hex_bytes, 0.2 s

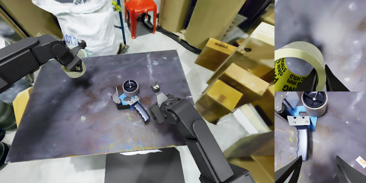R 71 501 197, -31 84 44, 82 1 57, 65. L -295 472 381, 10 99 13, 79 0 -61, 14. Base. Camera 613, -2 88 47, 100 2 0

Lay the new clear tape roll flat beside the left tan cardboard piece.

800800800800800800576800800800800800800FED7E187783D
